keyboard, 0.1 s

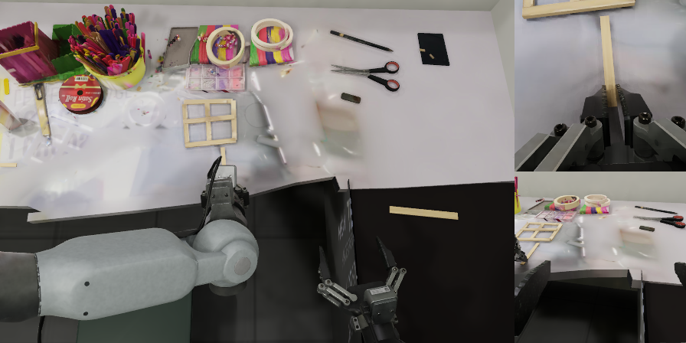R 185 702 101, -17 27 95, 98 0 17, 100. L -39 843 248, -5 81 58, 100 0 9, 8. Camera 854, 4 95 31, 100 -4 0

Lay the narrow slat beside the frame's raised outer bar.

L> x8
